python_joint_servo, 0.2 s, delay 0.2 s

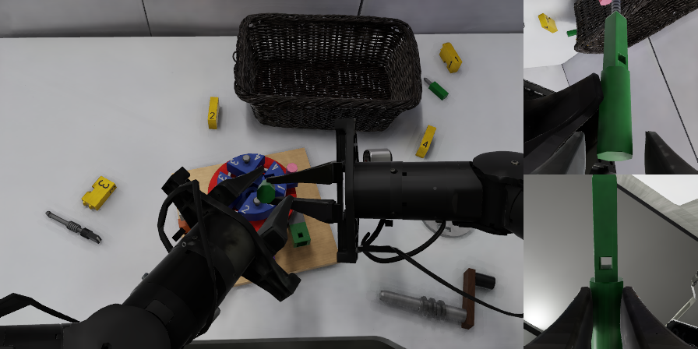R joints 25 83 -42 96 55 22, 235 -16 235, 15 96 -25, -83 -2 -56, 17. L joints -80 76 -48 84 47 105, 215 -1 266, 79 -45 -41, 60 72 35, 31. Camera -9 9 698, 50 -1 -87, -1 -100 1
right.servo_j([0.442, 1.448, -0.725, 1.674, 0.953, 0.388])
right.gripper.move(0.017)
left.servo_j([-1.388, 1.320, -0.832, 1.463, 0.827, 1.826])
left.gripper.move(0.031)

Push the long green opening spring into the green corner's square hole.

right.gripper.move(0.000)
left.servo_j([-1.530, 1.217, -0.829, 1.361, 0.979, 1.887])
left.gripper.move(0.032)
